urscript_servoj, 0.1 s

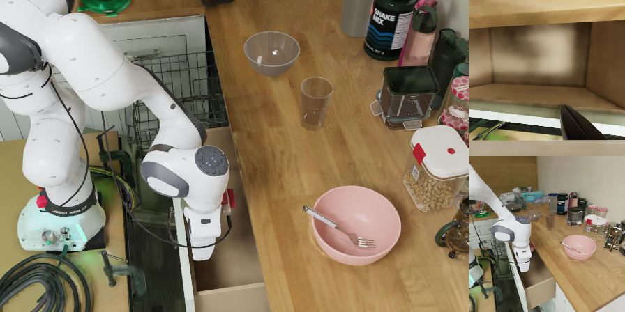R joints -12 -12 -21 -163 -3 143 16, 260 -159 227, -16 14 -98, -3 -99 -14, 0. Camera 206 -950 1436, 13 65 -75, 98 -20 0
servoj([-0.2103, -0.2054, -0.3668, -2.8442, -0.0457, 2.4962, 0.2737])
rq_move(255)

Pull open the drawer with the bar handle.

servoj([-0.3017, -0.3496, -0.3943, -2.9597, -0.1428, 2.4047, 0.2559])
